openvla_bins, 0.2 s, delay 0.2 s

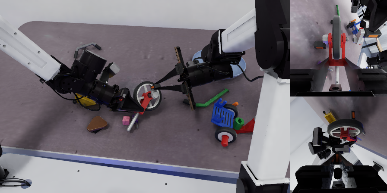R 33 -28 668, -96 26 12, 26 97 -2, 9. L -22 38 711, 86 41 30, 38 -12 -92, 34. Camera 550, -1 -75 -66

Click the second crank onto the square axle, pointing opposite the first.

128 128 128 128 128 128 0 128 128 128 128 128 128 59
